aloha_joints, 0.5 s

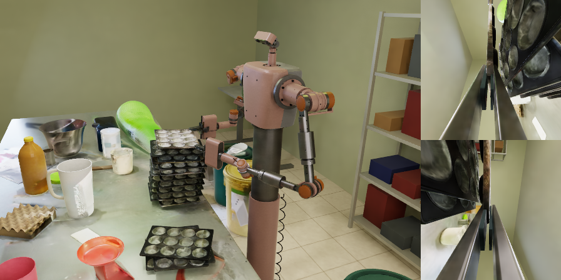R joints 72 -53 -122 -127 -77 35 3, 341 -302 347, 99 16 4, -5 2 100, 3. L joints -89 -74 150 -106 48 -1 36, 395 -26 344, 46 -89 4, 5 -2 -100, 3. Camera 949 1675 1035, -32 -88 -34, -94 35 0
[-1.556, -1.285, 2.623, -1.854, 0.843, -0.024, 0.633, 0.04, 1.250, -0.929, -2.134, -2.210, -1.337, 0.609, 0.045, 0.04]

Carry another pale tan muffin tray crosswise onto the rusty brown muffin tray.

[-1.470, -1.354, 2.522, -1.746, 0.847, -0.169, 0.709, 0.00, 1.268, -0.946, -2.204, -2.089, -1.519, 0.642, 0.213, 0.00]
